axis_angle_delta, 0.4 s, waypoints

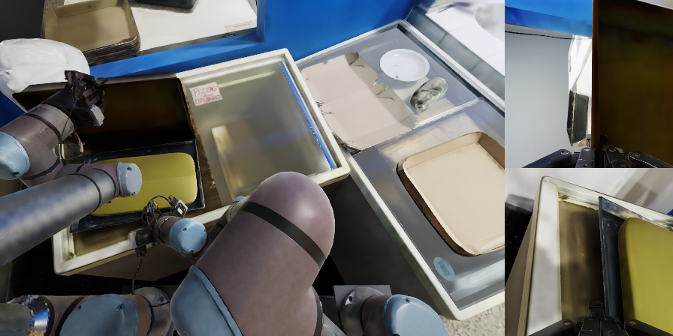R 263 369 1, 28 70 -66, 84 16 52, 1. L 557 415 320, 95 -12 -28, -28 0 -96, 7. Camera 65 9 753, 48 0 -88, 0 -100 0

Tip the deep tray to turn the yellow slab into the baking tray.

right rotation: 0.99 0.16 0.01 0.1; gripper: 0.0
left position: 0.0 0.0 -0.2; rotation: -0.07 1.00 0.03 0.6; gripper: 0.0
